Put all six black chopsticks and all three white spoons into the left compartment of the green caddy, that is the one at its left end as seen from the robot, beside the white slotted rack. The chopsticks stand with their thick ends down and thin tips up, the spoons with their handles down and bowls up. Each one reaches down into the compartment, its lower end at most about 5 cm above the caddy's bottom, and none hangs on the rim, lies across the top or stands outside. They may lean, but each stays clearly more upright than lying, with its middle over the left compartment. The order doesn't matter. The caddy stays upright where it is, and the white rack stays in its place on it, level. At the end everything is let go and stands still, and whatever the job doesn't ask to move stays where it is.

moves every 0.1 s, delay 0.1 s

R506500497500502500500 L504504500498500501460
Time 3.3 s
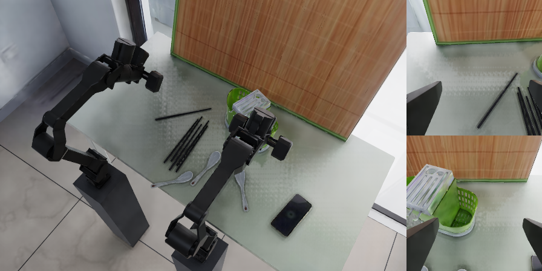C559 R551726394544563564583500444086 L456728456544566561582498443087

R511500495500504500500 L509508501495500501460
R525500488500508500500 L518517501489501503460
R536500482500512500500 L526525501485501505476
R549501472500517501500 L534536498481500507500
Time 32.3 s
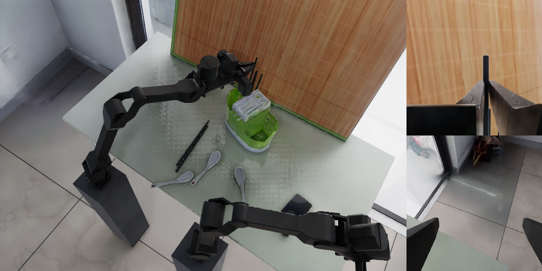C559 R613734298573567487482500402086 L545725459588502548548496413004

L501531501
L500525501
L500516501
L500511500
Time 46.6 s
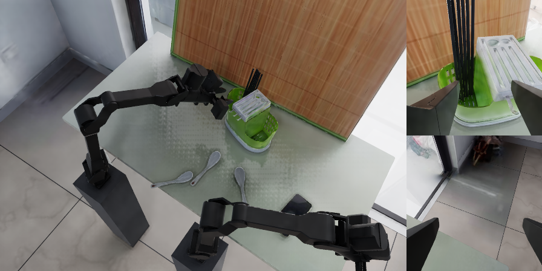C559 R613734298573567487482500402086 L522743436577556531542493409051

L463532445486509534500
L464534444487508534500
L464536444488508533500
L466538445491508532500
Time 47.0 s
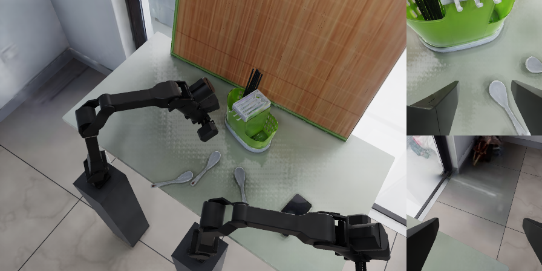C559 R613734298573567487482500402086 L507755413545589509534492406051

L467539446492507532500
L467539449495507531500
L467539451497506530500
L472537463499505523500
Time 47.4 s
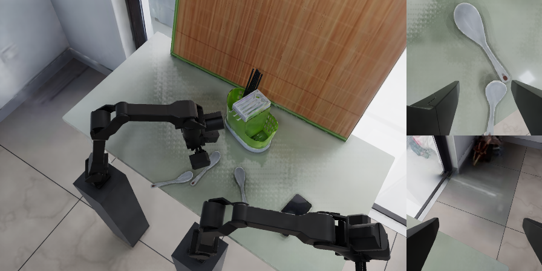C559 R613734298573567487482500402086 L494771392504600497527496404051

L477534474500504518500
L488525488500502510500
L494518495500501505500
L499509499
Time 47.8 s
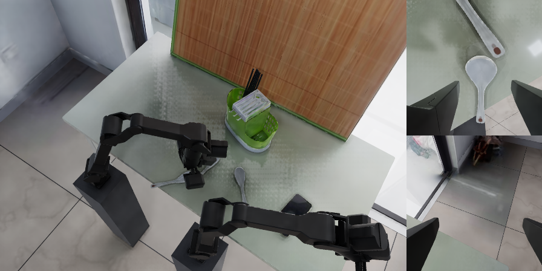C559 R613734298573567487482500402086 L486782382482598497522501403051

L499503500
hold
hold
hold
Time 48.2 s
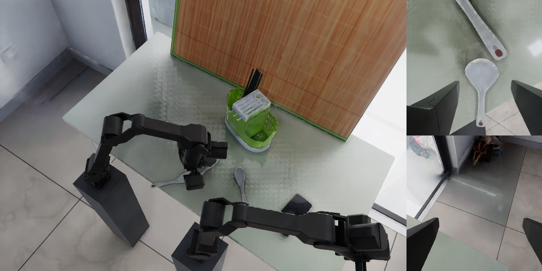C559 R613734298573567487482500402086 L486784382482598497522501403051

L500507500
L500515500
L499517500
L501516500
L500512500
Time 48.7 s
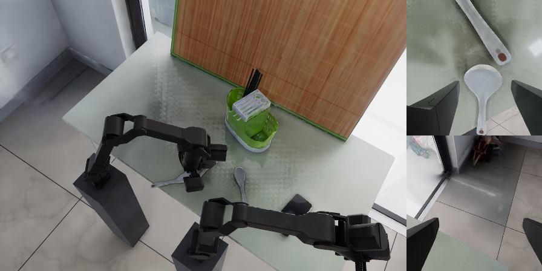C559 R613734298573567487482500402086 L486789382482598497522501403051

L500509500
L500506500
L500505501
L501503500
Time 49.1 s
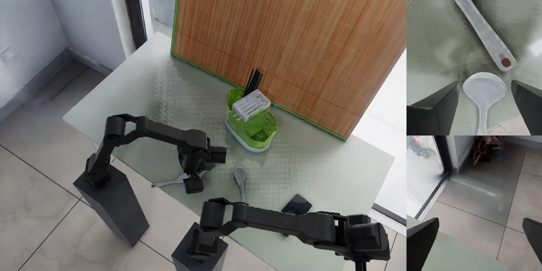C559 R613734298573567487482500402086 L486792382482598497522501403051

hold
hold
hold
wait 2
L500500500501500500460
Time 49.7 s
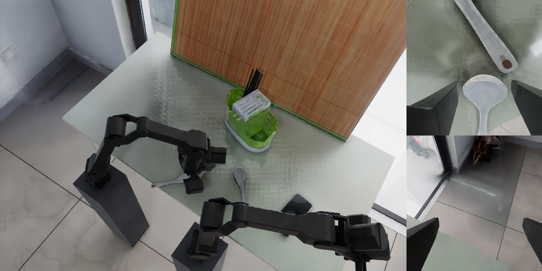C559 R613734298573567487482500402086 L486793382481598497522501403051

L499500500501500500460
L499500501500500500464
L500500500500500500466
L500496501500500500467
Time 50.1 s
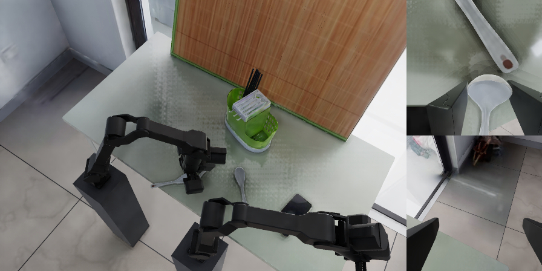C559 R613734298573567487482500402086 L486793383481598497522502403034

L501490501500500500467
L506480504500500498490
L509471509500500497490
L516462519500500494490
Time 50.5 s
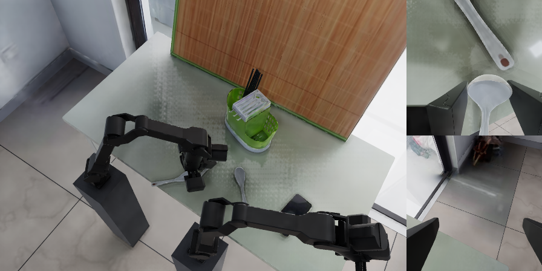C559 R613734298573567487482500402086 L488788384483599497523501403034

L520457526501500493490
L523453536501499490490
L524453543502498488490
L526455548501496482490
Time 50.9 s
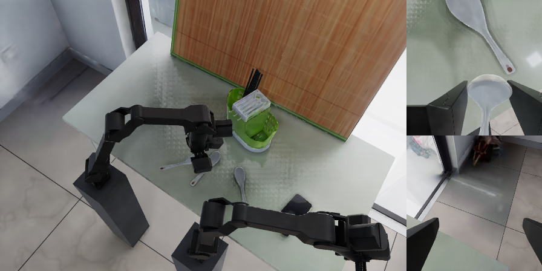C559 R613734298573567487482500402086 L496771395494600498524499403034

L528457548501494477490
L529458548500491472490
L530456548500490469490
L531455547501491467490
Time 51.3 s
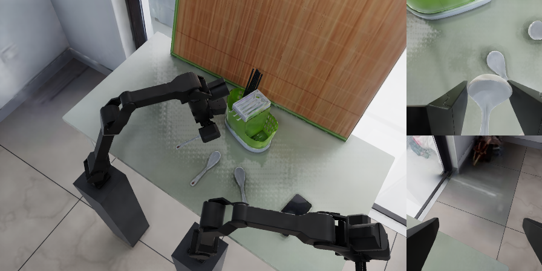C559 R613734298573567487482500402086 L507754415526596500532491406034

L530455547502491466490
L532458548504493466490
L533461550507494468490
L533465552510494470490
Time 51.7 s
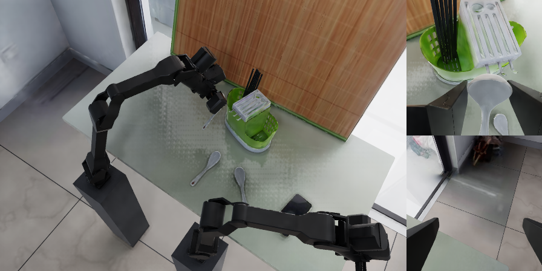C559 R613734298573567487482500402086 L520737435567574509536479409034

L533468551511494471490
L529475543510496475490
L524482536510497479490
L516489524507498486490
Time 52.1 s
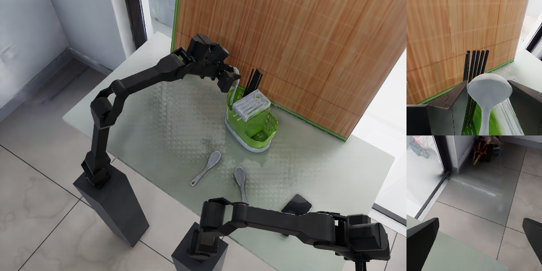C559 R613734298573567487482500402086 L532726455588542523535479409034

L510493515504498492490
L504496506502499497490
L501497502
hold
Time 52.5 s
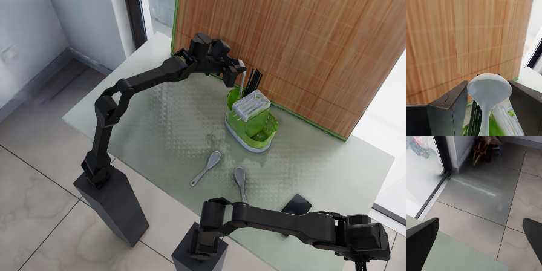C559 R613734298573567487482500402086 L536724460591532527534480408034

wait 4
L500505499500500499506
L500510500
L500524501
L501533502
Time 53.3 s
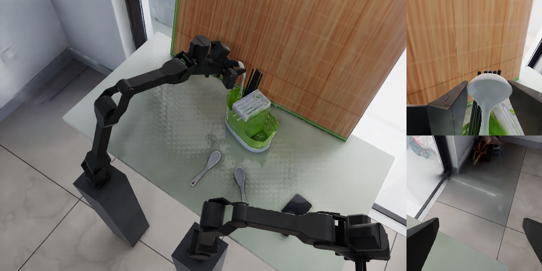C559 R613734298573567487482500402086 L536727460591531527534480408035

L502541501
L501542501
L501539500
L501537501
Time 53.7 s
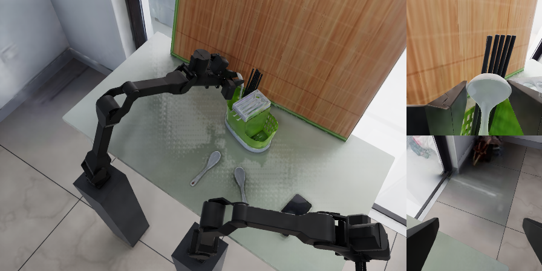C559 R613734298573567487482500402086 L536743460591531527534480408035

L501530501
L501524500
L501515500
L500510500
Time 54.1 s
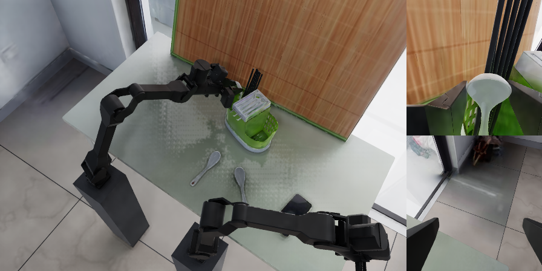C559 R613734298573567487482500402086 L536754460591531527534480408035

L500504501
hold
hold
hold
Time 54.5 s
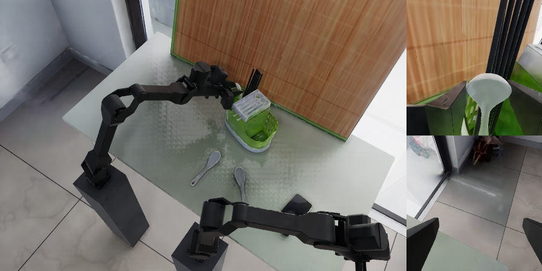C559 R613734298573567487482500402086 L536756460591531527534480408035

hold
L500501500500500501514
L500500500500500500512
L500500500500500500507
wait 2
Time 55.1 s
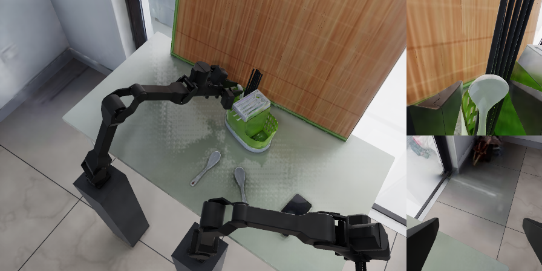C559 R613734298573567487482500402086 L536756460591531527534480408045

hold
hold
L495496498500500500505
L490493497499500500505
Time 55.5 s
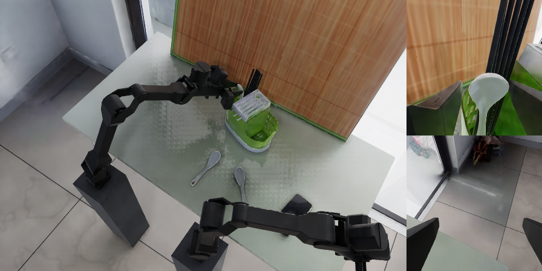C559 R613734298573567487482500402086 L536756460591531527534480408046

L478492488496499504500
L469491480493498506500
L464503464485496514500
L464515451479495520500
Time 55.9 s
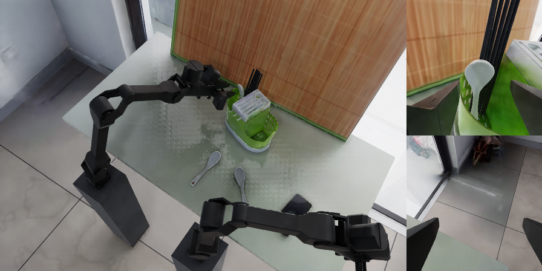C559 R613734298573567487482500402086 L526752454588539526537476410050

L467521443478493525500
L472525441479492526500
L484528440484491528500
L493531440488491530500
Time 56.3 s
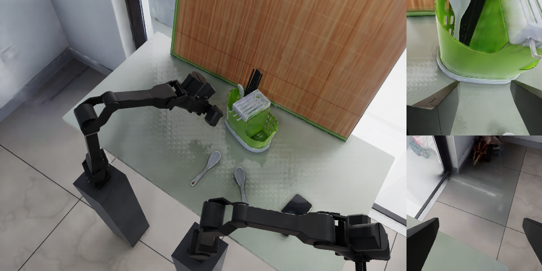C559 R613734298573567487482500402086 L514761431566573518556468424050

L499534442494491532500
L500535445498491532500
L500534459501494524500
L498533472503496516500
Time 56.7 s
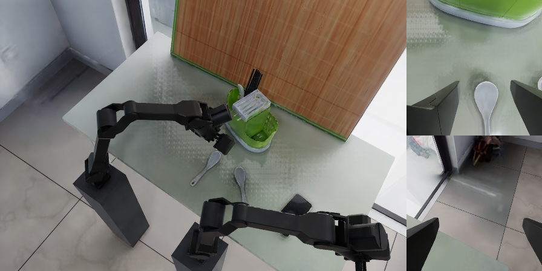C559 R613734298573567487482500402086 L513774408528594518574491433050

L498525487502498508500
L499517495502499504500
L500507500
L500503500
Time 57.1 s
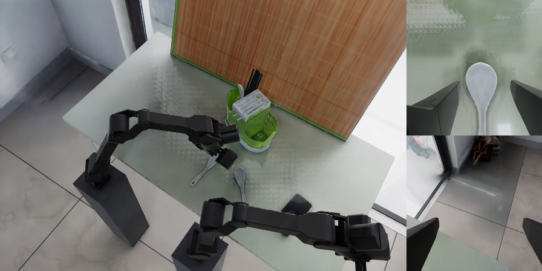C559 R613734298573567487482500402086 L513783403516596521576501435050

hold
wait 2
L500507500
L501514501
L501517501
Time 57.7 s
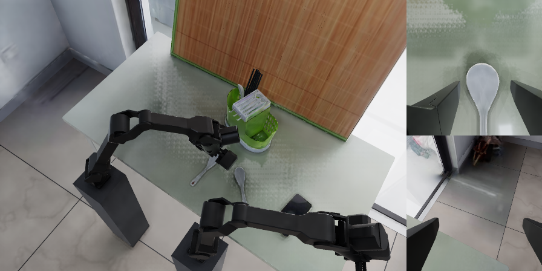C559 R613734298573567487482500402086 L513785403516596521576501435050

L501516501
L500513500
L500510499
L500507500
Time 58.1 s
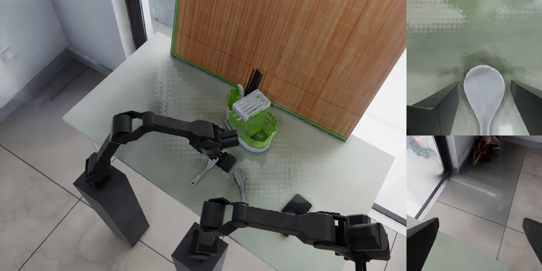C559 R613734298573567487482500402086 L513791403516596521576501435050

L500505500
hold
hold
hold
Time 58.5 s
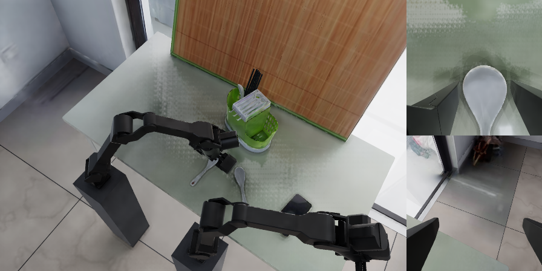C559 R613734298573567487482500402086 L513792403516596521576501435050

hold
L500501500500500500460
L500500499500500500460
L500501500500500500464
L500501500500500500466
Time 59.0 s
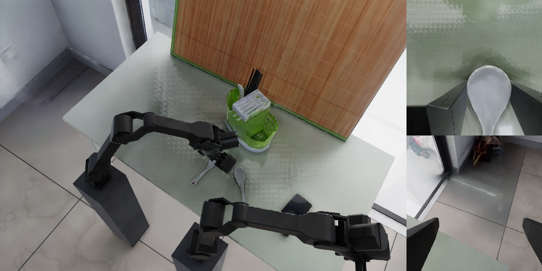C559 R613734298573567487482500402086 L513792403516596521576501435034

L500496500500500500466
L500491500500500500466
L501480503499500497490
L502470505499500494490
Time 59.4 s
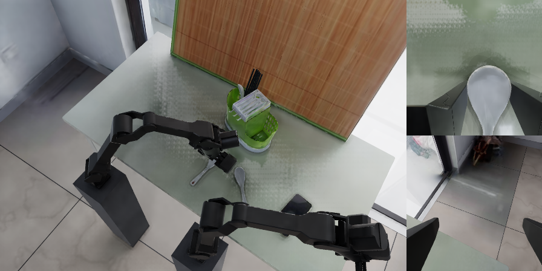C559 R613734298573567487482500402086 L513790403516596521576501435034

L505460513500502485490
L506454521500503478490
L509451529502504472490
L511450533504505469490
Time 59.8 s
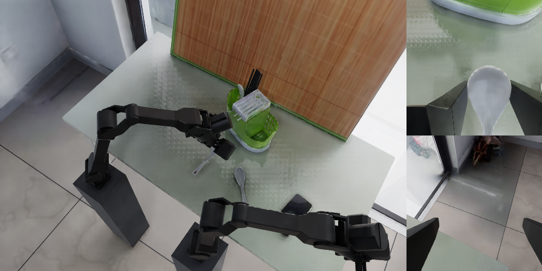C559 R613734298573567487482500402086 L515775410538590520573484434034

L510448536508505468490
L508445538511505468490
L509444538515505469490
L509444538517504470490
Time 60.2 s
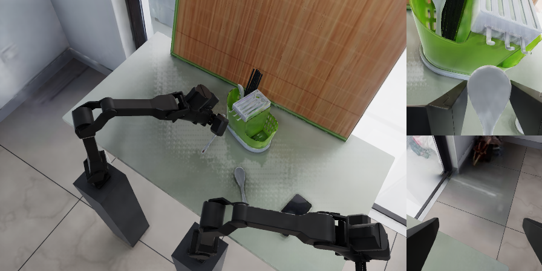C559 R613734298573567487482500402086 L519754425574563525556463426034

L512447540520503472490
L515450541521503474490
L517456541523502476490
L517461541524500477490
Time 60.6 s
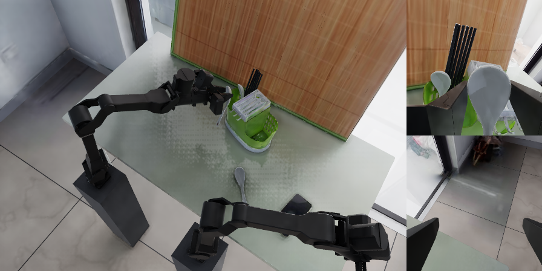C559 R613734298573567487482500402086 L525734441592522533539467414034

L514471534521499481490
L510479528517499485490
L506488518512500491490
L504494511508500495490
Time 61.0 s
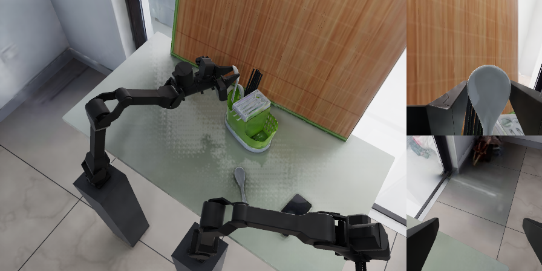C559 R613734298573567487482500402086 L530724455593491535533483407034

L502497504503500498490
L501498501
L500498499
hold
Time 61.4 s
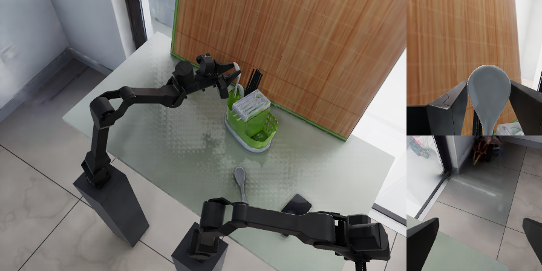C559 R613734298573567487482500402086 L531724457593487534533486407034

L499498500
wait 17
L501506500500500500506
L501510500
L501526500
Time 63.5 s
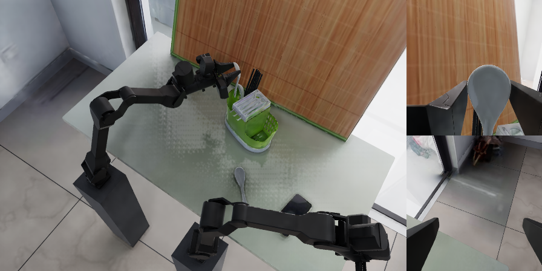C559 R613734298573567487482500402086 L531724457593486534533486406034

L501536501
L501542501
L501541501
L501539501
